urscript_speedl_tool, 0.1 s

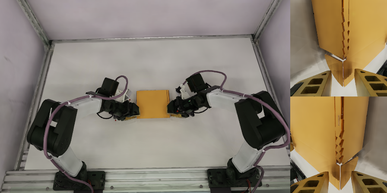R 88 899 412, -70 72 -2, 72 70 2, 25. L -65 899 405, 71 71 2, 71 -71 1, 25. Camera 943, -2 87 48, 100 3 0

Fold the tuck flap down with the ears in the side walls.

speedl(in_tool([-0.001, 0.007, 0.006, 0.00, 0.00, 0.00]), a=5) # right
rq_move(189) # right
speedl(in_tool([0.000, -0.006, 0.011, 0.00, 0.00, 0.00]), a=5) # left
rq_move(189) # left
